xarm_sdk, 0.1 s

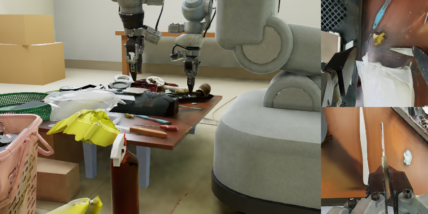R 204 -174 59, 0 7 -100, -2 -100 -7, 6. L 300 89 153, 5 -27 -96, -17 94 -28, 59. Camera -143 1069 318, 34 -91 -24, -94 -35 0
right.set_servo_cartesian([204.1, -174.3, 58.9, -175.8, 0.2, -1.1])
right.set_gripper_position(47)
left.set_servo_cartesian([300.1, 88.9, 153.4, -163.8, 0.2, -169.6])
left.set_gripper_position(497)

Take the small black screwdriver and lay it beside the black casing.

right.set_servo_cartesian([201.5, -173.9, 43.0, -178.5, 0.2, -2.1])
right.set_gripper_position(0)
left.set_servo_cartesian([300.0, 88.9, 153.3, -163.8, 0.2, -169.6])
left.set_gripper_position(505)
